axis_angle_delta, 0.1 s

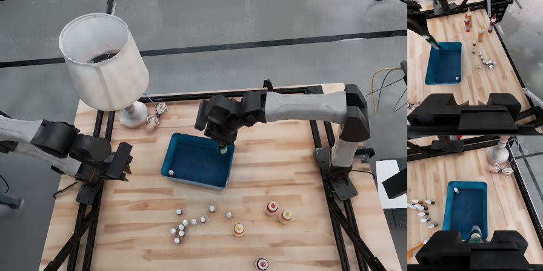R 77 -53 169, 9 50 -86, 98 -19 -1, 18. L -57 252 222, -16 -55 -82, -96 26 1, 22. Camera -315 -61 1001, 45 8 -89, 0 -100 -9

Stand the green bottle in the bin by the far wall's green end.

right position: 0.1 -0.2 -0.6; rotation: 0.45 -0.66 -0.61 0.3; gripper: 0.0
left gripper: 2.2
